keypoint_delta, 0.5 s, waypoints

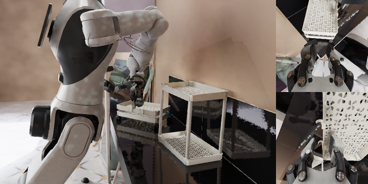R -11 336 1345, -4 100 2, 58 1 82, 37. L -174 277 1539, 75 50 -44, -50 -1 -86, 22. Camera 448, 0 19 98, 100 0 0

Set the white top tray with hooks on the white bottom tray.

R517430491498500498504499505 L500500500498500496503500504
